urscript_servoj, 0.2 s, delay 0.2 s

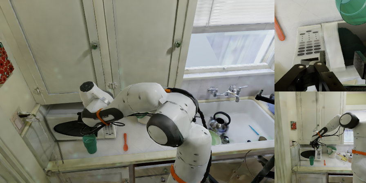R joints 8 3 5 -119 -14 134 66, 599 105 274, 22 -13 -97, 69 72 6, 44. Camera -132 365 1077, 62 -49 -61, -62 -78 0
servoj([0.1398, 0.0498, 0.0867, -2.0807, -0.2530, 2.3366, 1.1469])
rq_move(126)

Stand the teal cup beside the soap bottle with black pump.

servoj([0.1408, 0.1687, 0.1009, -2.0523, -0.0944, 2.3604, 1.1243])
rq_move(127)
